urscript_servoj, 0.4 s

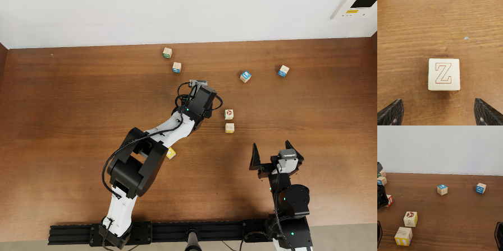R joints 4 0 0 -5 1 1, 244 -232 182, 99 5 -11, 5 -100 0, 100. L joints -36 127 81 -9 -17 -23, 460 -20 41, 62 -10 -77, -12 -99 2, 65. Camera 57 22 929, 33 -1 -94, -3 -100 0
servoj([0.0625, 0.0022, -0.0016, -0.0885, 0.0206, 0.0120]) # right
rq_move(1) # right
servoj([-0.6308, 2.2103, 1.4210, -0.1578, -0.2937, -0.4018]) # left
rq_move(88) # left

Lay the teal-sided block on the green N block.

servoj([-0.6454, 2.1694, 1.4084, -0.1394, -0.3369, -0.3636]) # left
